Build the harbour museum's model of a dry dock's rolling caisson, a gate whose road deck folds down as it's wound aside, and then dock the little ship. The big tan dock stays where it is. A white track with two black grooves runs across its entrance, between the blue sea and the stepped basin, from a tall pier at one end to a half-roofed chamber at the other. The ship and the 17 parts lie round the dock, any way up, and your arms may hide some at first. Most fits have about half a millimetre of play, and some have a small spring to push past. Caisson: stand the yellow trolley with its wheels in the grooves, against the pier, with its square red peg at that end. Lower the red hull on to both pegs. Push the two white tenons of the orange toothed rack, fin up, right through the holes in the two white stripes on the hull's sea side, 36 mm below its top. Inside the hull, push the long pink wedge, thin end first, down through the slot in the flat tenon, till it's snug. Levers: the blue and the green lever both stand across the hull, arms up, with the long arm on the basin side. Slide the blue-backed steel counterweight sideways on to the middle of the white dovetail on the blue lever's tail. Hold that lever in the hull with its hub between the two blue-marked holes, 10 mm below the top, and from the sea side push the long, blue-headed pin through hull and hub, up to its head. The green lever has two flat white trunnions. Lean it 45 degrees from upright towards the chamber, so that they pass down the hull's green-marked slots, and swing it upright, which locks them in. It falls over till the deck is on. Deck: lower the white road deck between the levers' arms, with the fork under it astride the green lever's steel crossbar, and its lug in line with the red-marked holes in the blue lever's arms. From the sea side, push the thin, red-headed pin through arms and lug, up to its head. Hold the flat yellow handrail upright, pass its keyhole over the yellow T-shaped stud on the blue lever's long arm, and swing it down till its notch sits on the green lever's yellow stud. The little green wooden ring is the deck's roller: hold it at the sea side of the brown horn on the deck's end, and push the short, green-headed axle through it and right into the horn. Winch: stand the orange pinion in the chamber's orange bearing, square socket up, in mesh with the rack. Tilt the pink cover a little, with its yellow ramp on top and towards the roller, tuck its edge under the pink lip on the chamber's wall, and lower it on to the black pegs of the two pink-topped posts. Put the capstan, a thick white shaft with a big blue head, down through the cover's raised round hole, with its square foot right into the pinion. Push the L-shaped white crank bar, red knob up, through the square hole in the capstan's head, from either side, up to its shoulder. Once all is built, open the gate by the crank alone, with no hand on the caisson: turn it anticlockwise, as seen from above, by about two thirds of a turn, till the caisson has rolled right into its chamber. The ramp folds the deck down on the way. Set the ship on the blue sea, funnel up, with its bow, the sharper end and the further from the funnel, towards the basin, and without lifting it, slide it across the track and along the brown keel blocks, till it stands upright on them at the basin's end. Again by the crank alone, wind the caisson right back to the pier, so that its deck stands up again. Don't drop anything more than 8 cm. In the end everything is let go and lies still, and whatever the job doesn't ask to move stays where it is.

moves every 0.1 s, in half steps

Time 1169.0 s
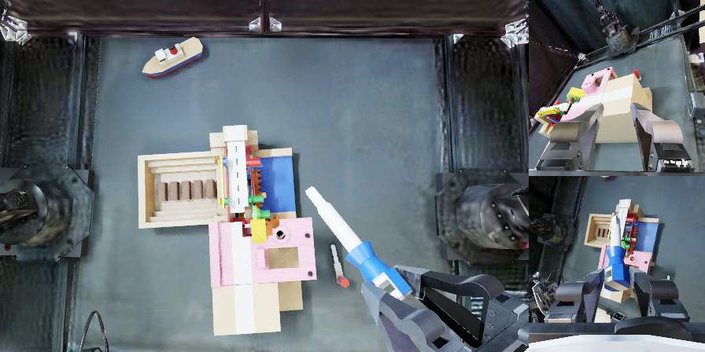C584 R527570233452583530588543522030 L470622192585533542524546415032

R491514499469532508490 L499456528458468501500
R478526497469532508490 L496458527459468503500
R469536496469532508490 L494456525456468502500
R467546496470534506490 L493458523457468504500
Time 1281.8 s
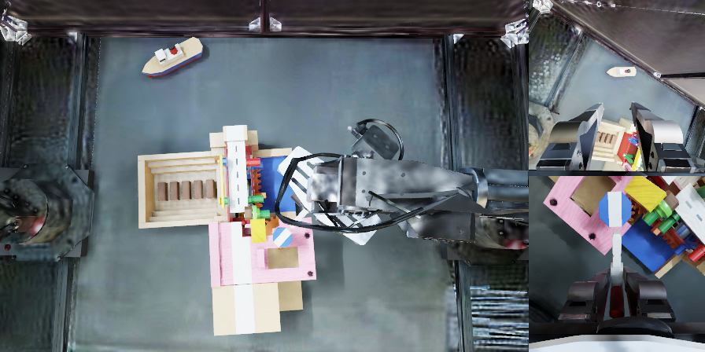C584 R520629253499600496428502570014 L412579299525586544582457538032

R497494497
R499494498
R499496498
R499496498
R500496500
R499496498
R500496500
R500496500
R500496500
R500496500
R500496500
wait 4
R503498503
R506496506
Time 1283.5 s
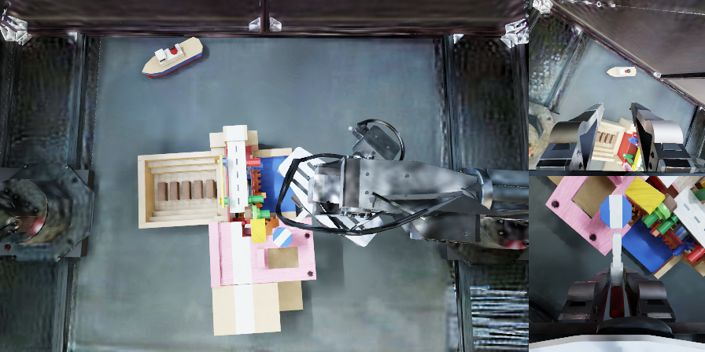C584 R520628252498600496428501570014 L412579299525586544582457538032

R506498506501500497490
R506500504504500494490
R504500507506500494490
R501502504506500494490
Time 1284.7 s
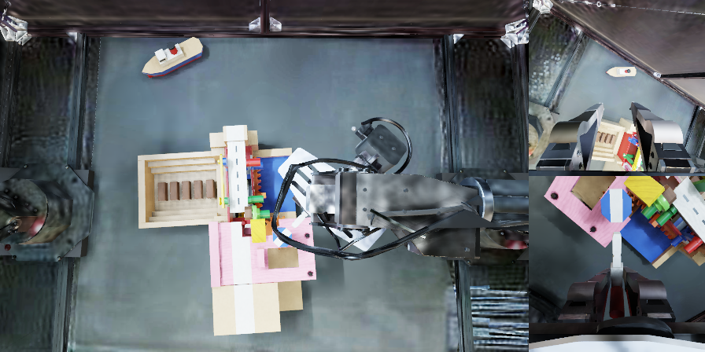C584 R521625253503600504428500570014 L412579299525586544582457538032

R501510502505500490490
R499510503505502490490
R499510503506502492490
R499508503506500492490
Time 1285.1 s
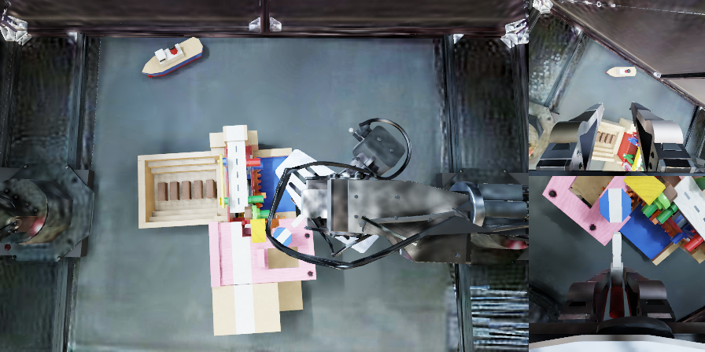C584 R521625254506600506429500570014 L412579299525586544582457538032

R501508502506500492490
R501508502506502492490
R500508500506502492490
R501508502506500492490
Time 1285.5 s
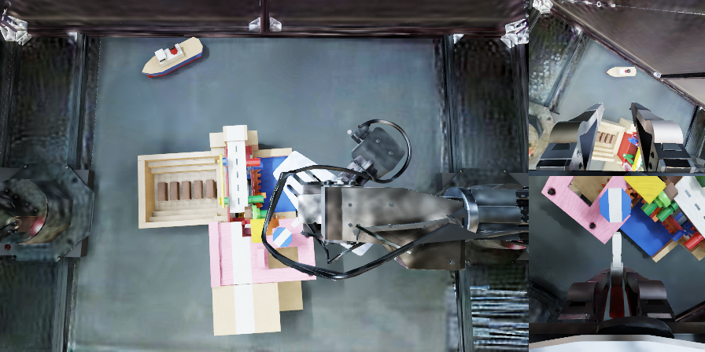C584 R521624254509599509429500570014 L412579299525586544582457538032

R499510503506500492490
R501510502506500492490
R501510502506502492490
R501508502506502492490
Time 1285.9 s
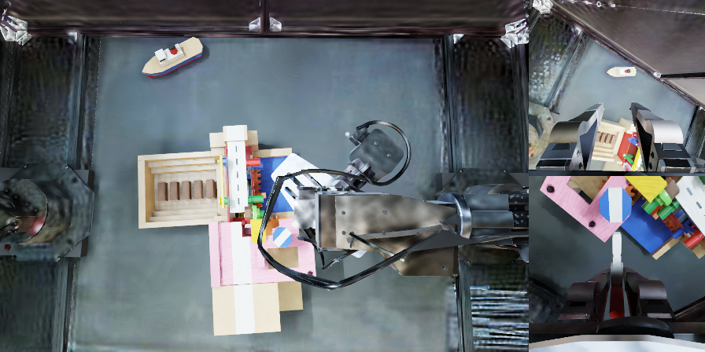C584 R521624254512599512429500570014 L412579299525586544582457538032

R501510502504502494490
R501508502503500495490
R501510502
R501510502
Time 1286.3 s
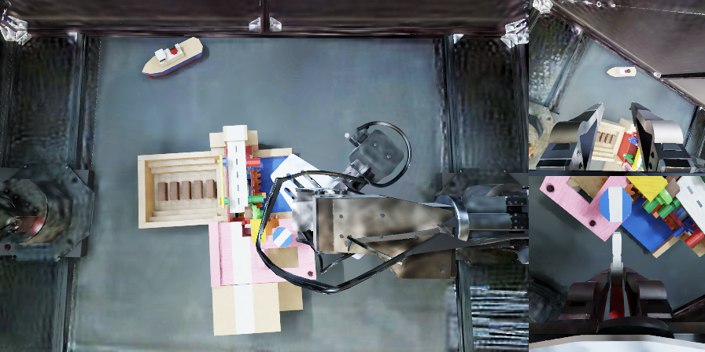C584 R522623254513598513429500570014 L412579299525586544582457538032

R501512502
R501512502
R498512501
R499510503
R498510501
R500510500
R501512502
R501512502
R501512502
R501512502
R501512502
R501512502
R501512502
R501512502
R501512502
R501512502
R501512502
R501512502
R501512502
R501508502
R503506501
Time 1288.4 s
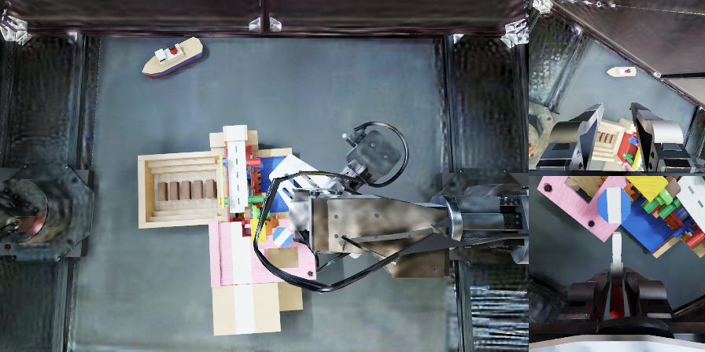C584 R521624254514598513429500570014 L412579299525586544582457538032

R502504499
R502504499
R501504502
R502504499
R502504499
R502504499
R502504499
R502504499
R502504499
R502504499
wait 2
R500506500501500497490
R500510500
R500512500503500497490
R500510500
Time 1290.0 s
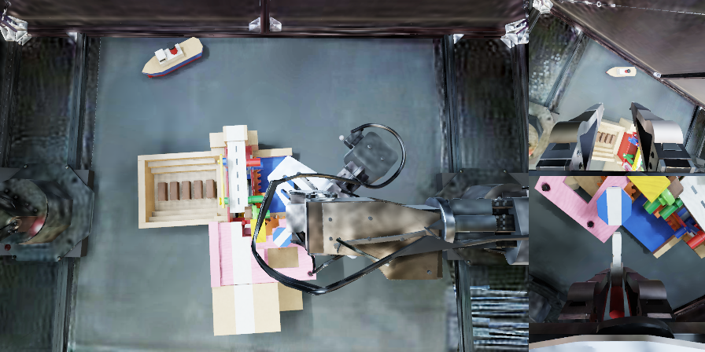C584 R521626254515598514429501570014 L412579299525586544582457538032

R499512498503500497490
R499512498
R499510498
R497508499
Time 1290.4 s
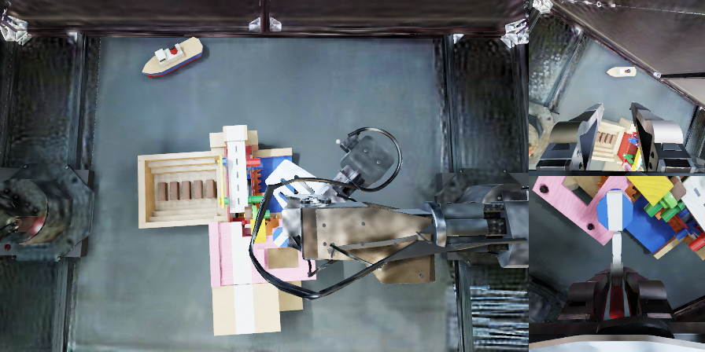C584 R521627253516597515428501570014 L412579299525586544582457538032

R500506500
hold
hold
hold
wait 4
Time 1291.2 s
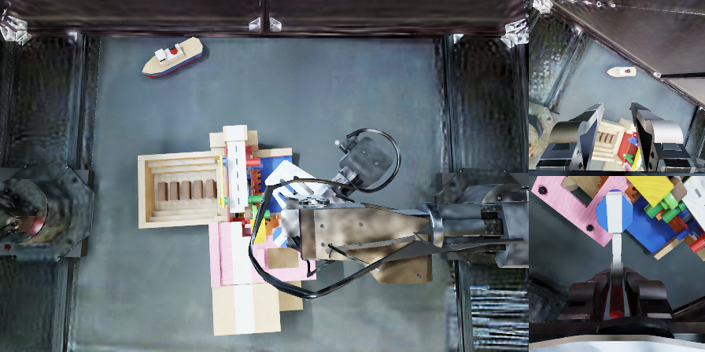C584 R521628253517597516429501570014 L412579299525586544582457538032

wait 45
R497498499
R497498497
R496498495
R494498496
R492498494
R490500495
R487500494
R487498494
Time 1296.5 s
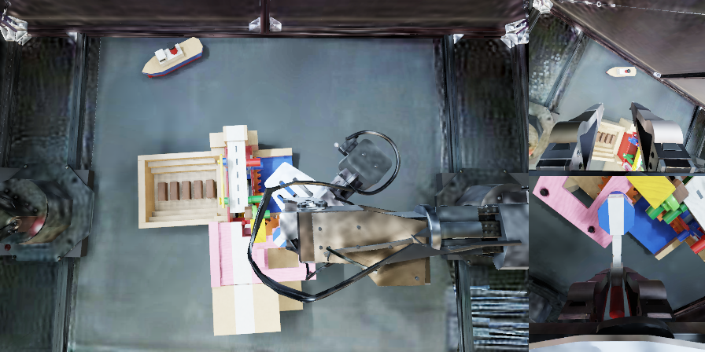C584 R521628252517597516429501570014 L412579299525586544582457538032

R489498493
R489498493
R490500495
R489500493
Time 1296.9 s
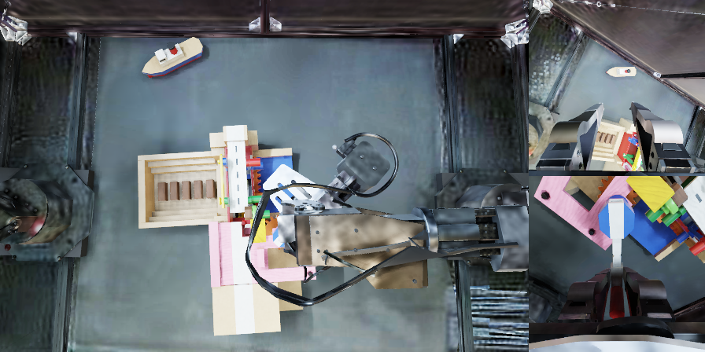C584 R520628252517597516429501570014 L412579299525586544582457538032

R490500495
R492500494
R491500497
R491498497
R490498495
R492500496
R492498496
R492498496
R492498496
R492498496
R492498496
R492500496
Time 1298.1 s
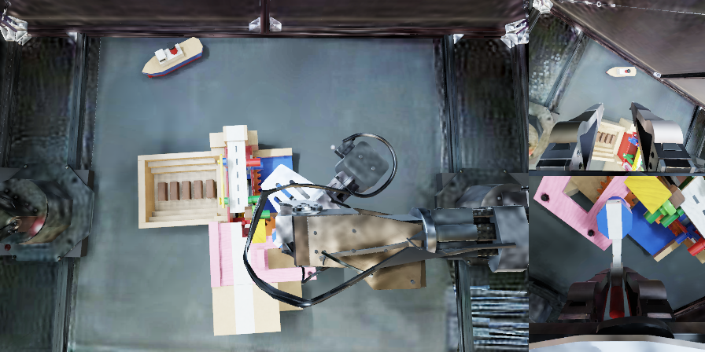C584 R519627252517597516429501570014 L412579299525586544582457538032

R494502496
R497502497
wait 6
R497502497
R496502493
R493500492
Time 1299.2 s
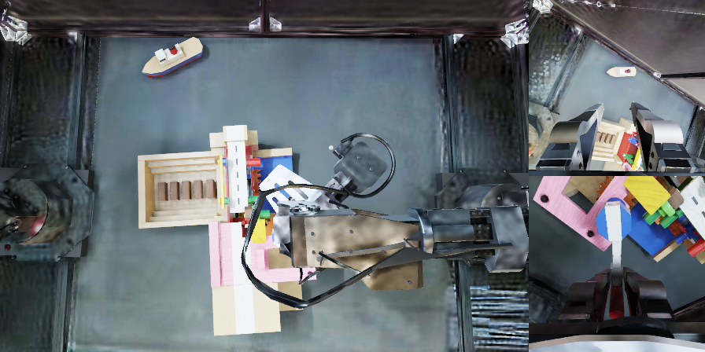C584 R519627252517597516429501570013 L412579299525586544582457538032

R492500490
R493500492
R496502493
R494502494
R496502493
R496502493
R496502493
R496502493
R496500493
R496500493
R494500496
R496502493
R494500494
R494500494
R496502495
R496502495
R496502495
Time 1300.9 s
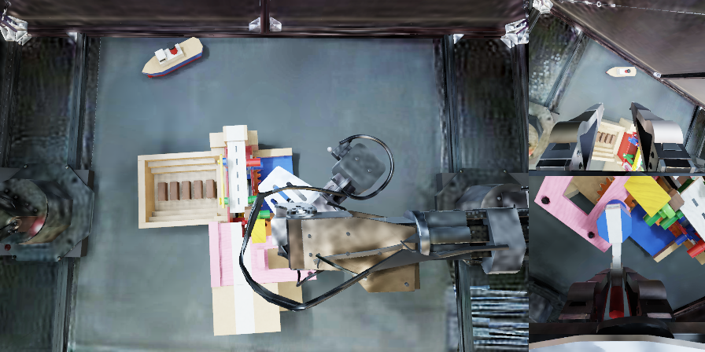C584 R519627251518597516429501570013 L412579299525586544582457538032

R497502497
R501500497
R504500501
R505500503
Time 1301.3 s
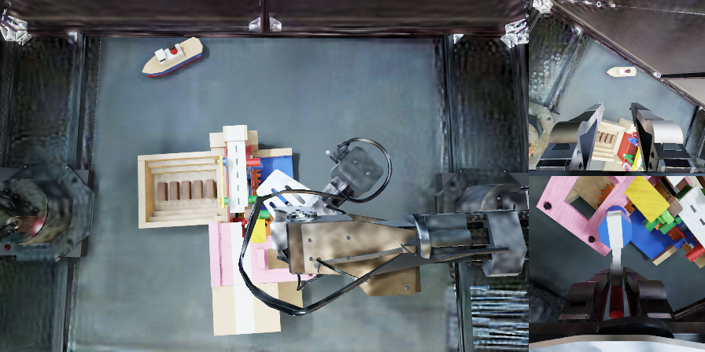C584 R518628250516597516428501570013 L412579299525586544582457538032

R505500503
R505500503
R507500502
R504500501
R504500501
R504498501
R503498501
hold
R504498501
R503498501
R503498503
R503498503
R503498503
R503498503
R506498504
R504500505
R504500505
R506498504
R506498504
R506500504
R506500504
R506498504
R503498503
R506500504
R506498504
R506500504
R503500501
R499500498
R497498497
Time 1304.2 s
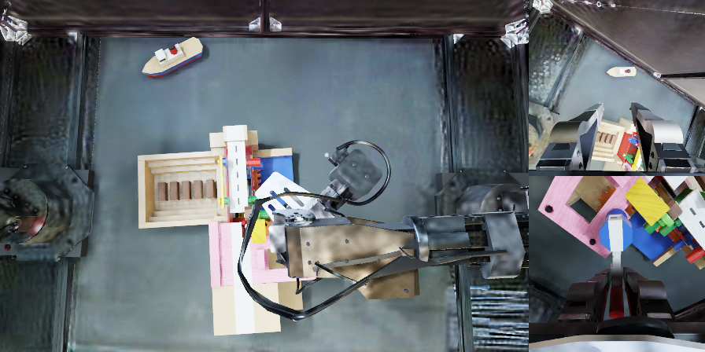C584 R517628249516597516429501570014 L412579299525586544582457538032

R494498496
R494498494
R493500492
R490500491
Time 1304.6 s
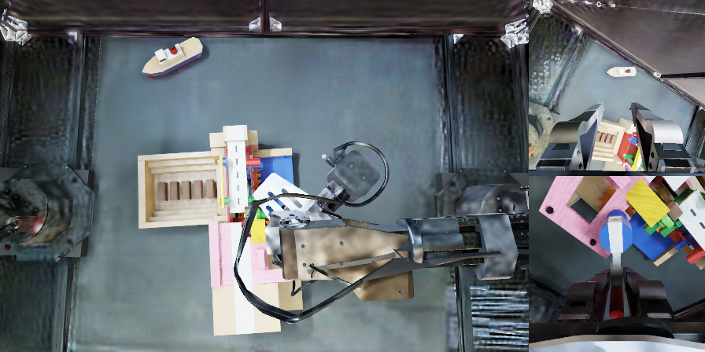C584 R517627249518597516429502570013 L412579299525586544582457538032

R490500489
R487500487
R485500486
R487500485
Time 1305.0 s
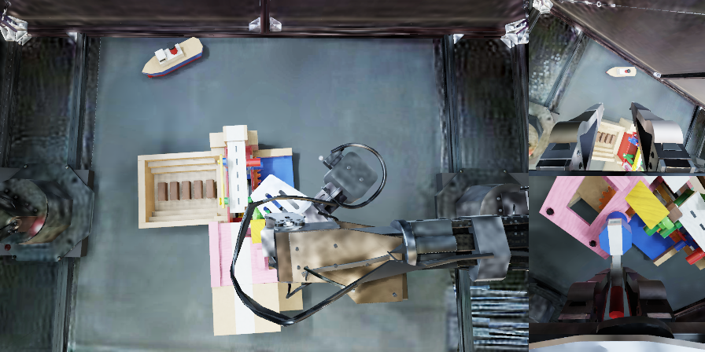C584 R517627249519597516429502570013 L412579299525586544582457538032

R487500487
R490500489
R490500489
R490500489
R490500489
R490500489
R490500489
R490500489
R490500489
R490500489
R490500489
R490500489
R490500489
R490500489
R492500490
R494498494
R494496494
R497498497
R494498496
R494496496
R494496496
R494496494
R492498494
R493498492
R493498492
R492498490
R492498490
R490498491
R490498491
R490498491
R490498491
R490498491
R490498491
R490498491
R491498492
R490498491
R490498491
R490498491
R490498491
R490498491
R490498491
R490498491
R490498491
R493496492
R493494492
R493492492
R494490494
R493490492
R490490491
R492490490
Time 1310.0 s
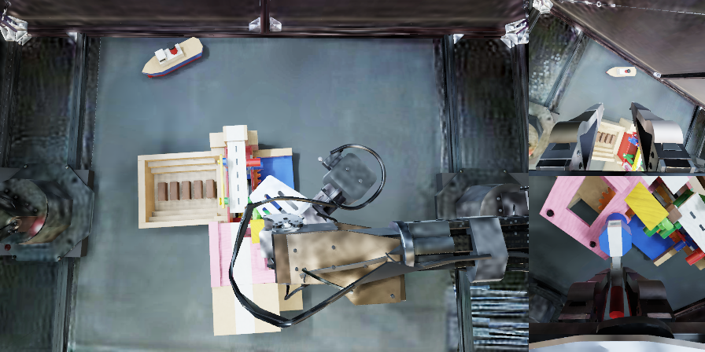C584 R516627248519597517429502570013 L412579299525586544582457538032

R490490491
R492492490
R492492490
R492492490
R492492490
R492492490
R492492490
R493492492
R493492492
R493492492
R493492492
R493492492
R493492492
R493492492
R493492492
R493492492
R493492492
R493494492
R495496491
R495498491
R497498491
R496498489
R496498487
R495498485
R496500482
R494498483
R494498483
